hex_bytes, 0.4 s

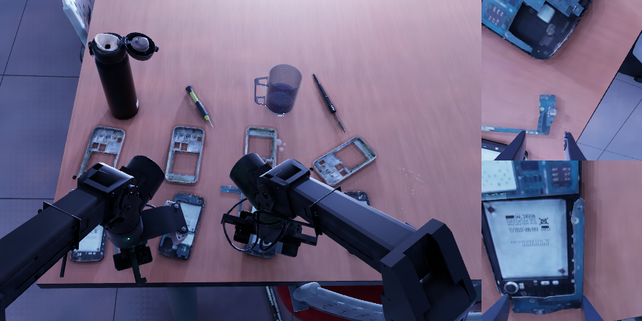R 98 836 314, 0 100 -1, 97 0 -26, 46. L -146 819 290, -1 100 -2, 33 -1 -94, 27. Camera 868, 5 86 51, 100 -6 0

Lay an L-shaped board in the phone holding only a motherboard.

8047FC80C8008008008A3800800800800800800B06
